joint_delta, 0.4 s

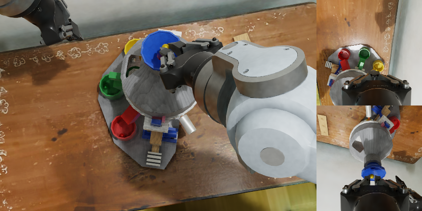R joints 52 50 -81 114 -38 28 -42, 528 -8 311, 54 33 -77, -48 88 4, 11. L joints -59 -62 110 -75 112 -31 -58, 577 145 240, 6 -23 -97, 98 22 0, 0. Camera 308 -7 864, 23 2 -97, 0 -100 -2

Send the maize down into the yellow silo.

R502513483505493475504489
